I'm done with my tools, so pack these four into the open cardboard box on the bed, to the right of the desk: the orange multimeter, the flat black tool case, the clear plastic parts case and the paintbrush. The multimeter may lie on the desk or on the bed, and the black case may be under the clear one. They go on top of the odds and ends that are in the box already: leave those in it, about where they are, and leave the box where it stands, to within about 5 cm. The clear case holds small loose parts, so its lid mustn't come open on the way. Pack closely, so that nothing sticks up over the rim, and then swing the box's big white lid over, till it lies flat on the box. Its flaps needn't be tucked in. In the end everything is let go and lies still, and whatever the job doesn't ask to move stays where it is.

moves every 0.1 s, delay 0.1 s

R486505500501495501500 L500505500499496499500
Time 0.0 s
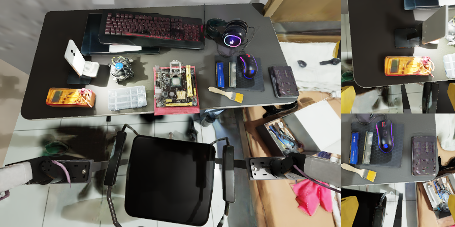C573 R613565305496590544600504501095 L396565305500587549600500500095

R471510500503490501500 L501509501498491498500
R473508499503491501500 L501509500498492498500
R469504499505490501500 L501509500497490498500
R467502501507489502500 L500510500497487497500
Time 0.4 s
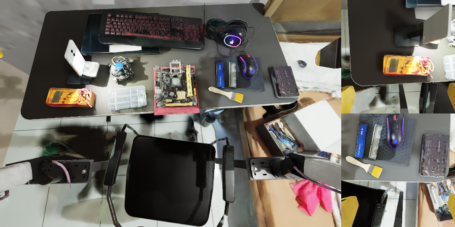C573 R607570304492591541599504510095 L396567305499588547600499504095

R459507501507487503500 L501513500497485497500
R456509501507486503500 L501516500496484496500
R456507502508486504500 L500515500496483496500
R455507503508486504500 L499514500496482497500
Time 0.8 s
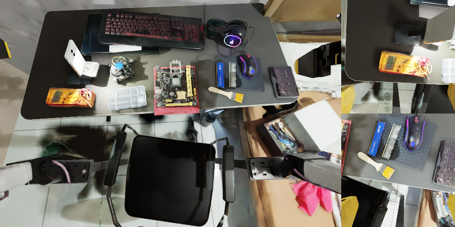C573 R594574304485589543597504526095 L397571305497590544598496517095

R469501504507491504500 L499511500497486498500
R468502504507491504500 L499512500496486498500
R465502504508490504500 L499514500496485497500
R457507501507486504500 L500516500495484497500
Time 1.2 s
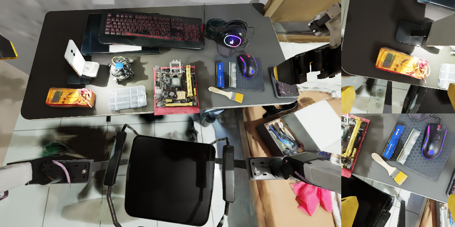C573 R583578304477587544592505538095 L398573306493591541595494530095

R469502502506490503500 L499514500496487498500
R470501504507491504500 L499513500496487498500
R465503504507490504500 L499514500496486498500
R456509502507486504500 L500516499495484497500
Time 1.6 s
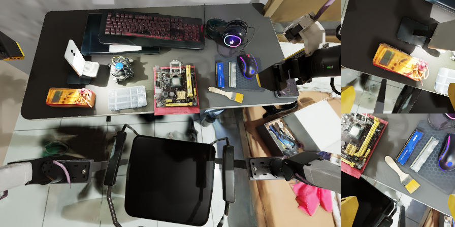C573 R573581304470585544586504550095 L398577306492593537591492541095

R467505502505490504500 L500514499496487498500
R468505505505491504500 L499514498496487498500
R464506505506489504500 L499514498496486498500
R455510503506485504500 L500516498495484497500
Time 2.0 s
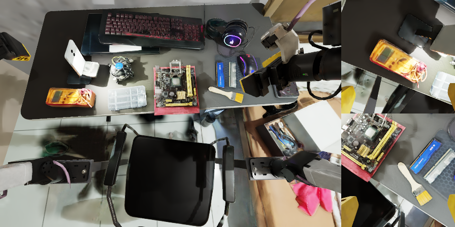C573 R562585304463582543579504561095 L399580307490594533585491551095

R465507503505488503500 L500513499495487498500
R465506504505488504500 L499514498495487498500
R462505504506487504500 L499515498495486498500
R453509501506484504500 L500517497494484498500
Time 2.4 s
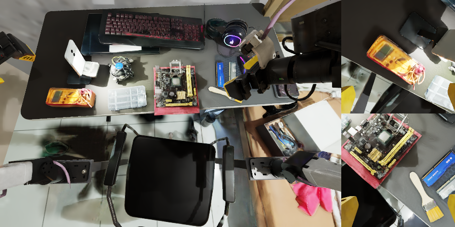C573 R552588304457581541572503570095 L399584308490595529578490562095

R463507501505487503500 L500514497494488499500
R464507501505487504500 L500514497494487499500
R462505502506486504500 L499515496494486499500
R453509501506483504500 L499517495494484498500
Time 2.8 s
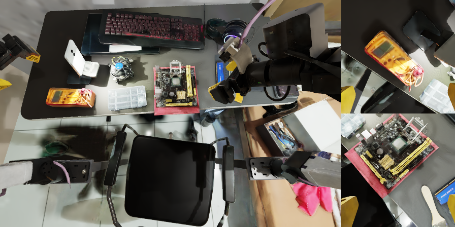C573 R541592304451579538562501578095 L400587309489596524570490570095

R463507500505486503500 L499515495494488499500
R462504501505486504500 L499514495494487499500
R460501501507485505500 L500515496494486498500
R451504501507482506500 L500518495493484498500
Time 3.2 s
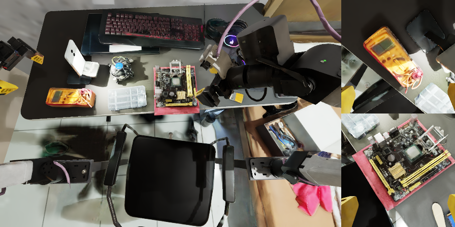C573 R531598304447578532552500586095 L400591309489597520561490579095

R460499501506485506500 L500515494494488499500
R459495503507485507500 L501514494494488498500
R455492503508485507500 L501514495494487498500
R447495503508482507500 L501517495493485497500
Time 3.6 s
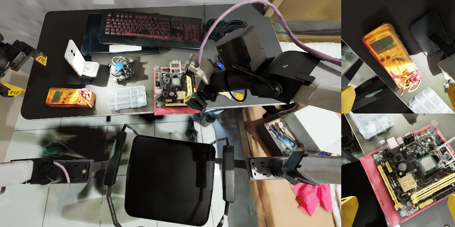C573 R523603304443578527541499591095 L400594309490598516552491585095

R458496501506485506500 L501516494493488498500
R460497500506485506500 L502516493493487497500
R458497501506485506500 L503515493493486497500
R448498500507482507500 L503517493492485496500
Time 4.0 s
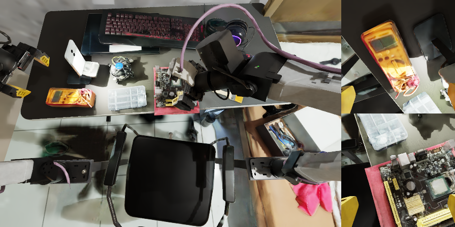C573 R511606304438575521528496596095 L400597311490599512541493591095

R458498499505485506500 L503515493493488497500
R460499498505485506500 L503515493493488496500
R458499499505484506500 L503515492493486496500
R452499499506482506500 L504517492492485496500
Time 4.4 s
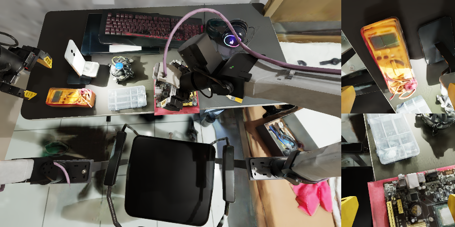C573 R499610305434573515515493599095 L401601311491599508530494595095

R460500497505485506500 L504515492493488496500
R466500495504486505500 L503514492493489497500
R471498496504488505500 L503512492494490497500
R470496498504488505500 L503511491493491497500
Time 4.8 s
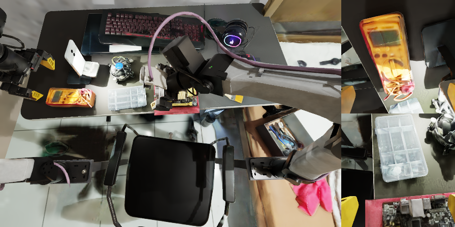C573 R490613305431572510504490599095 L401604312493600505521496598095

R474498496503489504500 L503511491493492497500
R477499495502490503500 L502510491493493497500
R481499495501492503500 L502509490494493498500
R483499495501492502500 L501508490494494498500
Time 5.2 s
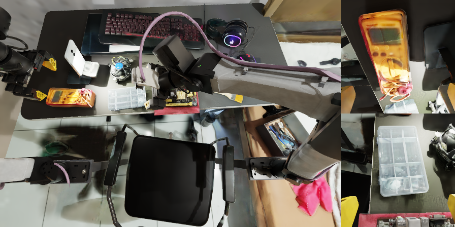C573 R483613306428569506496487599095 L402606312495600503514497599095

R485500495501493502500 L501508490494494498500
R485500495501493502500 L501508490494495498500
R485501494500493502500 L501508490493495498500
R488500494500494502500 L500508489493496498500
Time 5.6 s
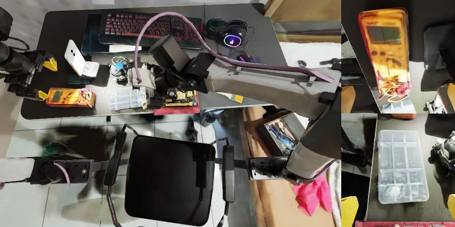C573 R480614306428569505492485599095 L402607313496600503510497599095

R490499494499495501500 L500506490494496499500
R493498494499496501500 L500505489494497499500
R493498495499496501500 L500504489494497499500
R494499495499496501500 L500504489494498499500
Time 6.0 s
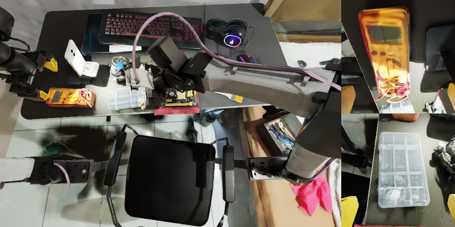C573 R479614306427569504491485598095 L402607313496600502509498600095

R494499495499496501500 L500504489494498499500
R495499495499497501500 L500504491495499499500
R497499496 L501502493497499500500
R499500498 L501501496
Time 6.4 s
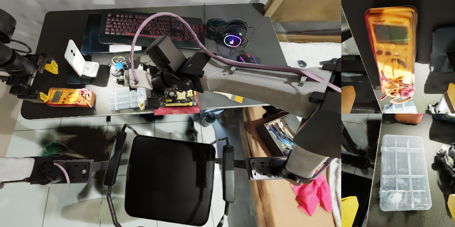C573 R477614305427568501488485598095 L402609311497600498507502600095

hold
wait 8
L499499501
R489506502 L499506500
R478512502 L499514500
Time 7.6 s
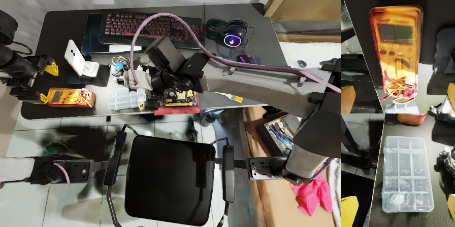C573 R477614304427568500487486598095 L402609310497600497506504600095

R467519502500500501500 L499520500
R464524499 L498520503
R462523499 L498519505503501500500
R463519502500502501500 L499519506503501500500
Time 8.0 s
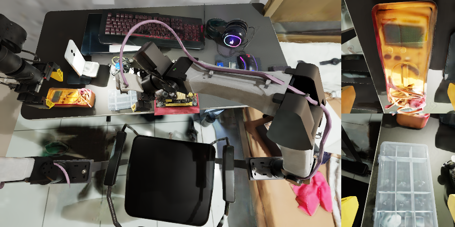C573 R467621305426568498485486598095 L402616307497600494506506600095

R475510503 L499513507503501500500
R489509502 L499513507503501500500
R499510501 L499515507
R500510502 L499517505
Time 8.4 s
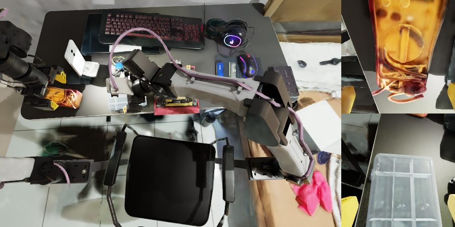C573 R459625305425566498485485598095 L402620308497600496506504600095

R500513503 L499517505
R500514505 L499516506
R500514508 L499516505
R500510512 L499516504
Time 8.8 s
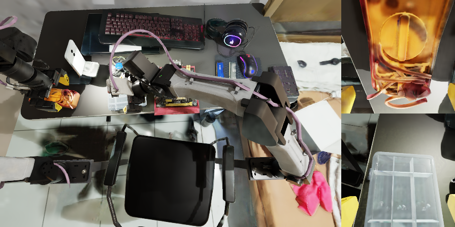C573 R459627306425567498485485598095 L402624308497600497506503600095

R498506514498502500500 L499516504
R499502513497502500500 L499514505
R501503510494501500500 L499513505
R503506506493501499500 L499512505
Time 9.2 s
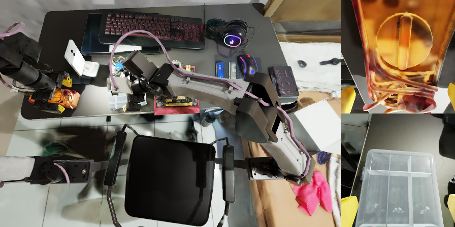C573 R458629308425566498485486598095 L402627308497600497506503600095

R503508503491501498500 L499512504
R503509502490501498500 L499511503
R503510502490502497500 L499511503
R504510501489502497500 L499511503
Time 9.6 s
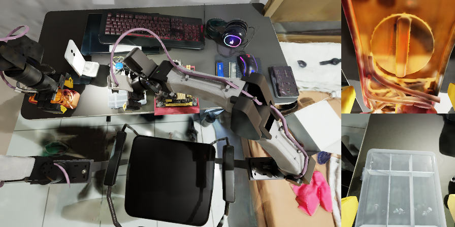C573 R457630309425566494485492599095 L402629308497600497506503600095

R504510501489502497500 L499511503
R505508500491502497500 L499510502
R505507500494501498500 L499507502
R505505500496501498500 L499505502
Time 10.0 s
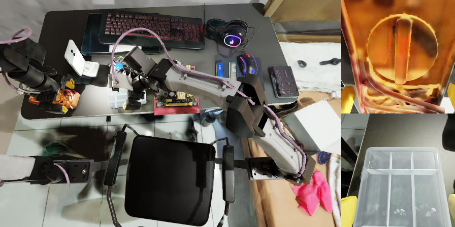C573 R457632310426567490485499599095 L402631308497600497506503600095

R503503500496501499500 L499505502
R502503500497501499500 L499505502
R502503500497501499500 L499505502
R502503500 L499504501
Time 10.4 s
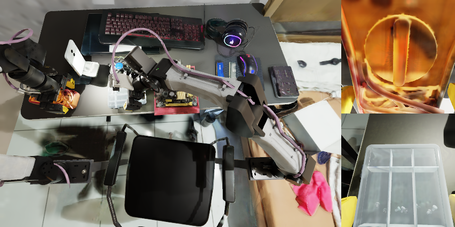C573 R458632310427567489486501599095 L402632308497600498506503600095

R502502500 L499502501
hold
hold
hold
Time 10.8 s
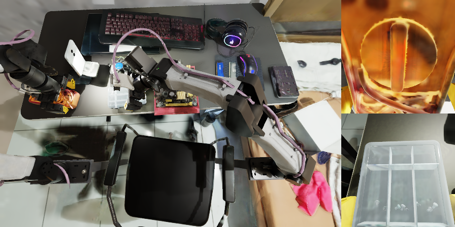C573 R458633310427567488486503599095 L402633309497600497507503600095

hold
R500501500 L489500500500504500500
R500502500 L479500500500507500500
R500502500 L479500500500507500500
R500503500 L481499501500508500500
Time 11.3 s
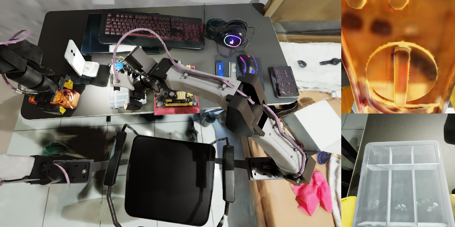C573 R458633310427567488486503599095 L398633308497600497509504600095

R500503500 L485498504501508500500
R500504500 L485497505501507500500
R500504500 L488496506502505500500
R500503500 L490494508502504500500
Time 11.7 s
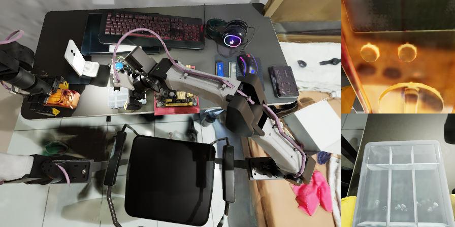C573 R458633310427567488486503599095 L393634307497600496514505599095

R500503500 L491494508502503500500
R500503500 L491494508
R500503500 L491495507
R500503500 L491495506
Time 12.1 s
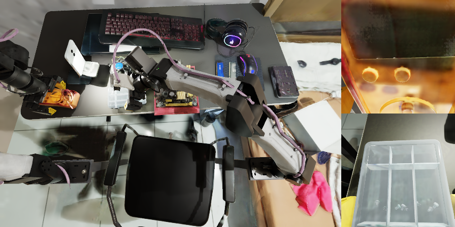C573 R458633310427567488486503599095 L390634308497600496516504599095

R500502500 L492495506
R500502500 L494495506
L497495505
R500502499 L499495505
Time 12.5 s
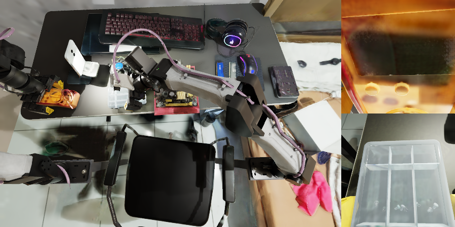C573 R458633310427567488486503599095 L387634308497600497517504599095

R500502499 L500495504
L500495504
L500495504
L500496504
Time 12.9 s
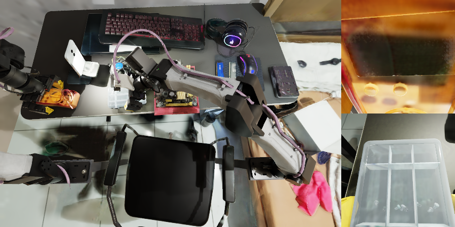C573 R458634310427567488486503599095 L387633309497600497517504598095

L500497502
hold
hold
hold
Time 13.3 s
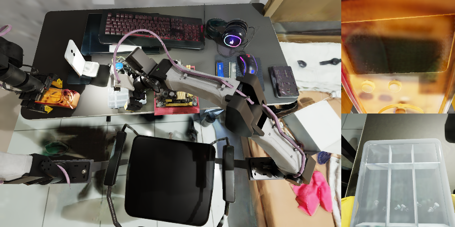C573 R458634310427567488486503599095 L387633309497600497517503598095

hold
hold
R501500501500500500460 L500500500500500500460
R501500501500500500460 L500500500500500500460
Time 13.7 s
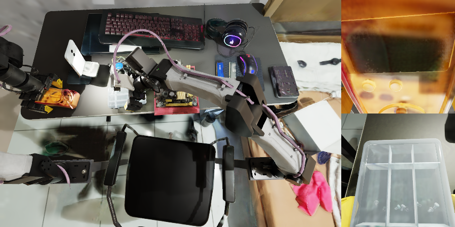C573 R458634310427567488486503599094 L387633309497600497517503598086

R500500500500500500460 L500500500500500500460
R500500500500500500460 L500500500500500501460
R500500500500500500460 L500500500500500501460
L500500500500500501460
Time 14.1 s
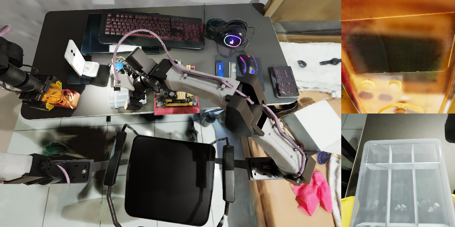C573 R458634310427567488486503599092 L387633309498600497517503598075

R503485498 L501486496500502501490
R506470497 L503472492500504501490
R511456495 L505469486500509501490
R515442493 L507467485502513501490
R517430492 L508472484503517501490
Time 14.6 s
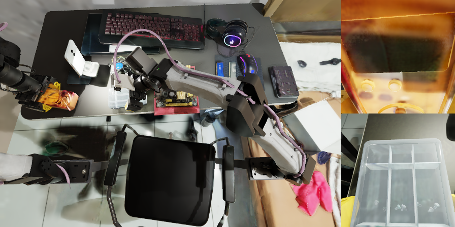C573 R460633309428569487486505599092 L388629307498600495521505598075

R510431496502500504490 L507481487502514501490
R511424498504501506490 L508487484501515501490
R514422498504501506490 L509489481500515500490
R519420496504502506490 L511487478500517500490
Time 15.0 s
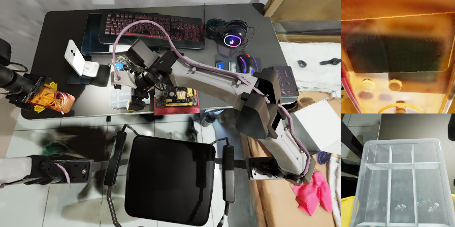C573 R464624306431571485487507599092 L390623303497600498534503594075

R513429499505501506490 L509488484501513501490
R509440500505501507490 L506491489501510501490
R517448499505503506490 L507493489501511501490
R530452497504505505490 L509492486500514501490
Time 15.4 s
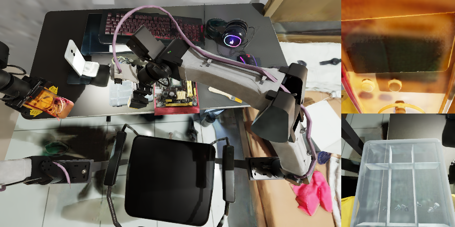C573 R469614304431571486488507599092 L392620299497600498545503589075

R539446496504506505490 L512489483501517501490
R525439503507506509490 L510490486501514501490
R522438506509506511490 L510492488501514501490
R526446503508507510490 L511494489501515501490
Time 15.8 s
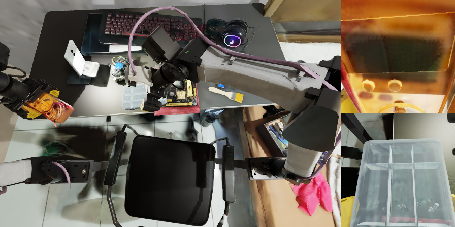C573 R481612301433574487492510599092 L395618295497600499556503582075

R536456499506508507490 L514495489501517501490
R528459502506507507490 L511495490501514501490
R527457504507507508490 L511495492501514501490
R528456504508507509490 L512496492501514501490
